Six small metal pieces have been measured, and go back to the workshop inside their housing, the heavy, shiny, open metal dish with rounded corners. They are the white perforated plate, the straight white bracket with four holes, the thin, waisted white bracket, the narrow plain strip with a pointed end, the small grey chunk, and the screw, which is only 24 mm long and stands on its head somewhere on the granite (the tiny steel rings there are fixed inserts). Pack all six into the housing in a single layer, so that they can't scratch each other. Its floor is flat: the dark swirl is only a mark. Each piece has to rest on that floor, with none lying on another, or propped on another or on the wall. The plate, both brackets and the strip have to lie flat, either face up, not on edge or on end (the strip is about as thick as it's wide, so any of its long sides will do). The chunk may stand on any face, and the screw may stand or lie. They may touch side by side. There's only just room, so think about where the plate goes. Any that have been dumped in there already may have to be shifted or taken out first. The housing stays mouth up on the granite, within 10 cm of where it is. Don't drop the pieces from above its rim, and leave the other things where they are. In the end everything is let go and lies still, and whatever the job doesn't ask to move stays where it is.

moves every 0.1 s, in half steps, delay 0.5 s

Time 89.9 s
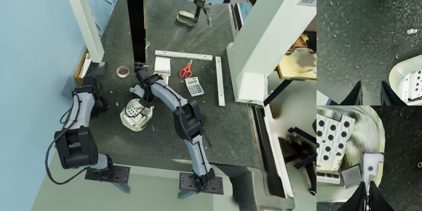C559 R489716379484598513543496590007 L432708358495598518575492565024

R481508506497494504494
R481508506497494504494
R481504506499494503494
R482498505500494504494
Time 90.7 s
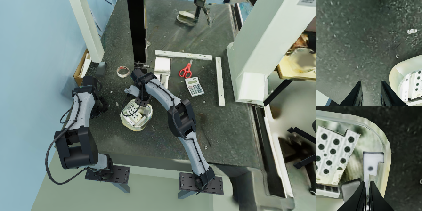C559 R485720381485598509538497592007 L432708358495598518575492565024

R485490501503494505494
R486490503503496505494
R489490504
R494494506
R497498504
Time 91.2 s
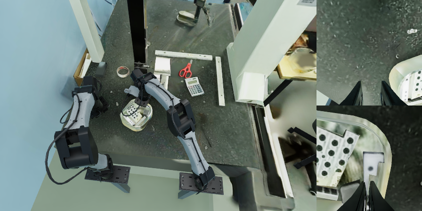C559 R484720381485599508537498593007 L432708358495598518575492565024

hold
hold
hold
R503502501
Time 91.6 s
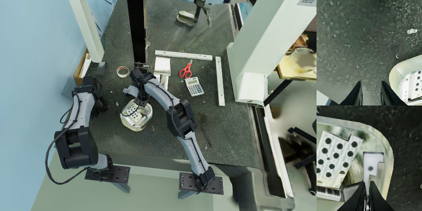C559 R483719381483598509535498593007 L432708358495598518575492565024

R504504503498498496494
R504514503
R504526500494498494494
R509542495491500491494
R509548495491500491494
R508544493491500491494
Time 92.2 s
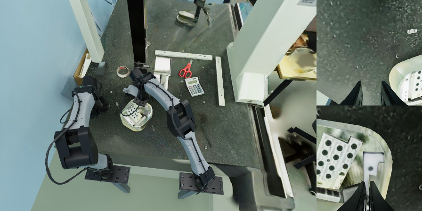C559 R482719382482598510535497594007 L432708358495598518575492565024

R509528495494500494494
R507524496494500494494
R507522496494500494494
R507528496494500494494
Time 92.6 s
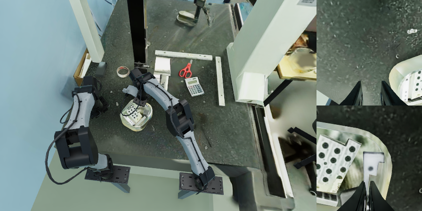C559 R482723382484598508535498594007 L432708358495598518575492565024

R508528493494500494494
R508526493494500494494
R509526495494500494494
R509526495494500494494
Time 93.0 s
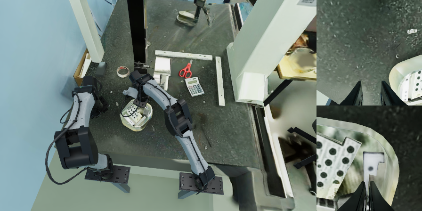C559 R482725382485599506535499594007 L432708358495598518575492565024

R507522496494500494494
R507514496495500496494
R507508496
R509508495
